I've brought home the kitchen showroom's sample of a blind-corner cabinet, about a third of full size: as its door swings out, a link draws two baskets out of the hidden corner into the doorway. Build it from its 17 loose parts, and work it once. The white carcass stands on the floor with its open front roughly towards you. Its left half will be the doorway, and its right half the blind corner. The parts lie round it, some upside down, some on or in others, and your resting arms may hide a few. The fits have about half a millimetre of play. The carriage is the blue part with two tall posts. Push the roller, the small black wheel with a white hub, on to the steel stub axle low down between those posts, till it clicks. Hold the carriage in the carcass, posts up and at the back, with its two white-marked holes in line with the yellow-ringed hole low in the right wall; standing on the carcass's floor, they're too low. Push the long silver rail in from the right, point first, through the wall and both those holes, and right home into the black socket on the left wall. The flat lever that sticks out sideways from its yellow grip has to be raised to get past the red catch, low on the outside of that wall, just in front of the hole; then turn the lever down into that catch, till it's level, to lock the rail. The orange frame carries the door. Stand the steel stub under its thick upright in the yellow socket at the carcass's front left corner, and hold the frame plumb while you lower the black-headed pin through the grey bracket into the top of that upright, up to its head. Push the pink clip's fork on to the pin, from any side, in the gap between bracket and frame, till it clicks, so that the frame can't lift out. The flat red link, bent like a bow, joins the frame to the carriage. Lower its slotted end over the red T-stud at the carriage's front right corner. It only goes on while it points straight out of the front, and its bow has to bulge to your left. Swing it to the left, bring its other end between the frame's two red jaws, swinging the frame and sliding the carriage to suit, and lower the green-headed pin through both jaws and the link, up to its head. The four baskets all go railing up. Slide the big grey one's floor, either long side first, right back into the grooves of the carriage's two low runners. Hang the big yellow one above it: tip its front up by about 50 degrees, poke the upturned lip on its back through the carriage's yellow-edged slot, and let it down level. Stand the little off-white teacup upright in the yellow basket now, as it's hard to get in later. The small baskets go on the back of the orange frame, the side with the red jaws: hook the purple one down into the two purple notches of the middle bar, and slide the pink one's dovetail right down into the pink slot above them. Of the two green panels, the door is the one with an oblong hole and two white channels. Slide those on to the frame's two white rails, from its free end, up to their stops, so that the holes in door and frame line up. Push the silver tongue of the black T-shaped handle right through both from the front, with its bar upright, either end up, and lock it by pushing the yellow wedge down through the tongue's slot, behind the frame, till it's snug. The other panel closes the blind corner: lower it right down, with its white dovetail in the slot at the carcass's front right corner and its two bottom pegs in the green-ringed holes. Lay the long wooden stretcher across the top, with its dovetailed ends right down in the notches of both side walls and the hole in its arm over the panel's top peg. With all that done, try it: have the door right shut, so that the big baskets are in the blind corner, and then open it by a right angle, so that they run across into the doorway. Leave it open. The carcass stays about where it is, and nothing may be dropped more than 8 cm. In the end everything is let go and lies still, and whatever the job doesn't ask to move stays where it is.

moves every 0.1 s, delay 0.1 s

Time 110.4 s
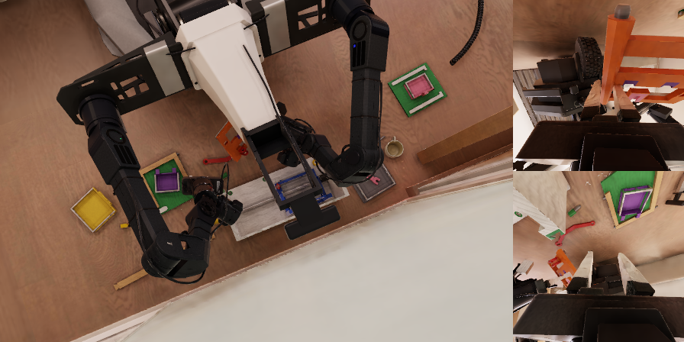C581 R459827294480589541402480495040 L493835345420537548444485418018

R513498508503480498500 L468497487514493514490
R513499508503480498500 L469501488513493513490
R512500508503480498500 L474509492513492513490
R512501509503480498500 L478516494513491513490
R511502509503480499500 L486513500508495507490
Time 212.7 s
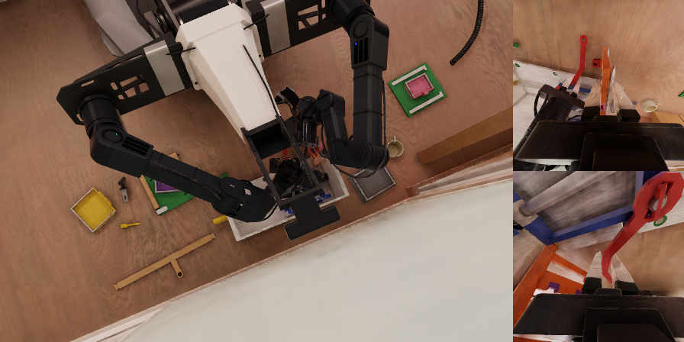C581 R524863310503597525400503500014 L533839334500600499582501557017

R506499493500510500490
R505499493500509500490
R505499493500510500490
R505499493500509500490
R502499494500505501490
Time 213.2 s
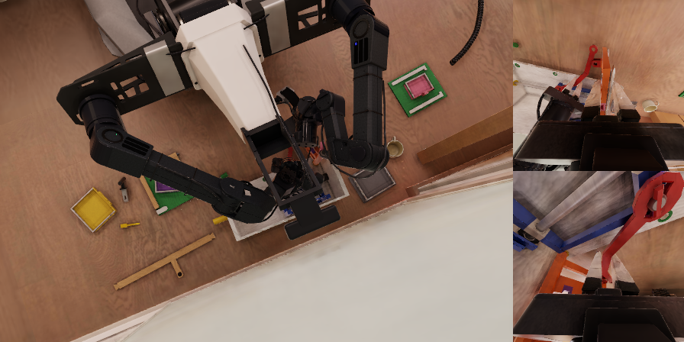C581 R526863308507597525401503516014 L533839334500600499582501557017

R501499495
R500499497
R501500497
R501500497
R501499498
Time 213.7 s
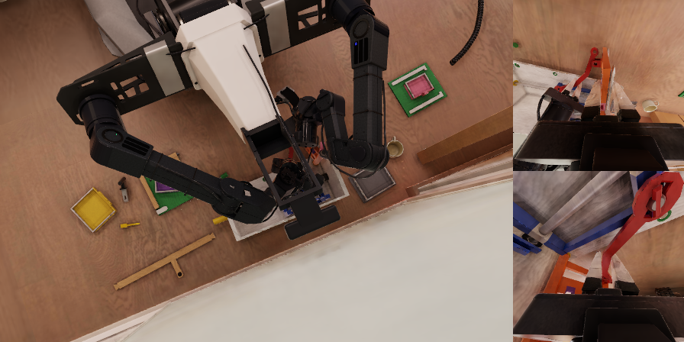C581 R526863308507597525402502519013 L533839334500600499582501557017

R500499498
hold
R498500497499503500490
R496500496499504500490
R494500495499504500490
R495501493499506501490
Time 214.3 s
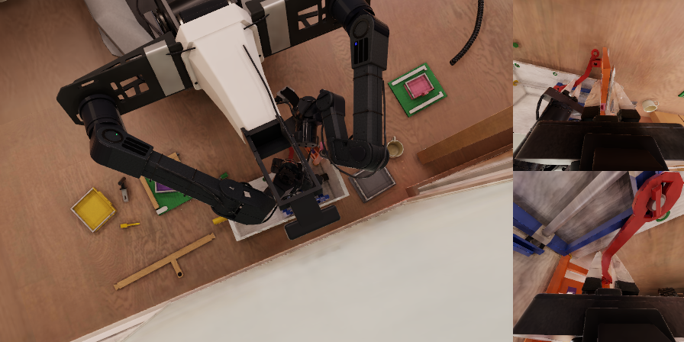C581 R526863307508597524403503522013 L533839334500600499582501557017

R495501492500509501490
R496500493500508500490
R496501493500507501490
R497501492500508501490
R497501493500508500490
